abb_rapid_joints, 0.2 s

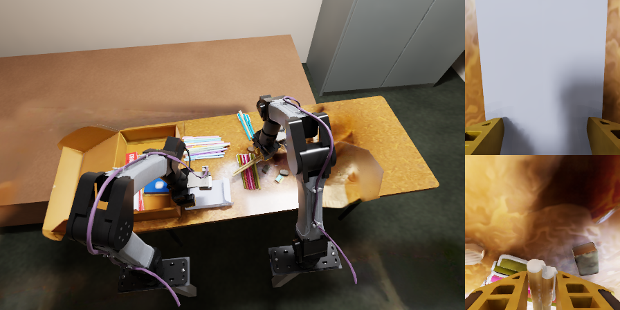R joints 7 122 89 -62 -9 67, 371 -157 39, -10 15 -98, -87 -50 2, 16. L joints -16 93 50 -42 18 73, 244 105 42, -2 -31 -95, -100 1 1, 60. Camera -128 -14 854, 53 -3 -85, -10 -99 -2
T_ROB_R: MoveAbsJ [7.2,121.7,89.1,-62.3,-9.3,66.7], vmax, fine, tool0;
T_ROB_R: g_MoveTo 16.2;
T_ROB_L: MoveAbsJ [-16.4,92.9,49.6,-42.5,17.5,73.2], vmax, fine, tool0;
T_ROB_L: g_MoveTo 60.2;

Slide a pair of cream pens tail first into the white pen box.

T_ROB_R: MoveAbsJ [7.0,121.0,88.4,-62.1,-9.3,67.1], vmax, fine, tool0;
T_ROB_R: g_MoveTo 11.0;
T_ROB_L: MoveAbsJ [-16.5,92.6,48.3,-41.1,17.0,72.8], vmax, fine, tool0;
T_ROB_L: g_MoveTo 60.4;
